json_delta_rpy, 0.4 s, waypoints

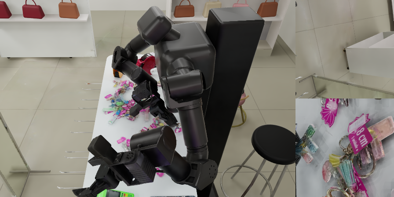R -24 51 37, -65 12 -75, -18 -98 -1, 18. L 377 443 239, 76 -31 -58, -38 -93 0, 103. Camera 221 929 989, -9 -75 -66, -99 12 1

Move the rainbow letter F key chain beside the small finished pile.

{"right": {"position": {"x": 0.3, "y": -1.0, "z": -9.6}, "rotation": {"roll": -0.3, "pitch": -0.1, "yaw": 0.0}, "grip": 0.29}}
